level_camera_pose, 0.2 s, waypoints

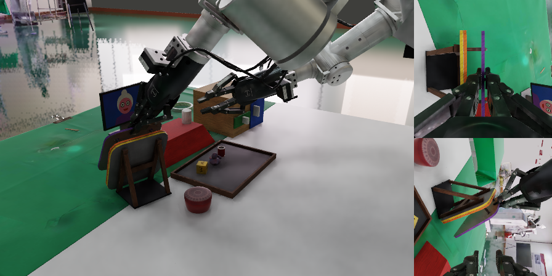R -7 321 942, -93 26 -27, -25 -97 -8, 26. L -167 330 805, -59 79 18, -53 -55 65, 5. Camera 501, 0 40 91, 100 0 0
R498580486407526473475403492026 L458583451441579518447445565005

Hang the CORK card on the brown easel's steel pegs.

L460584449445583513444453568000
